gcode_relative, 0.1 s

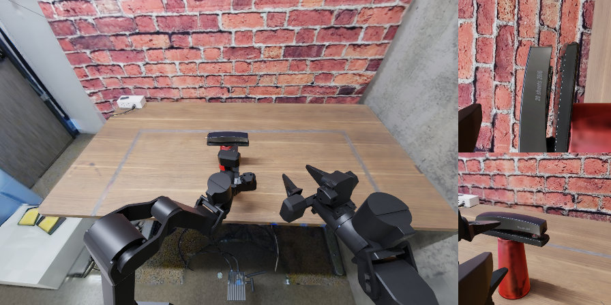R 306 -144 257, 90 43 -7, 43 -90 -2, 68. L 449 6 160, 97 -24 3, 1 -6 -100, 79. Camera 17 12 637, 69 3 -73, 3 -100 -1

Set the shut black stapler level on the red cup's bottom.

M2
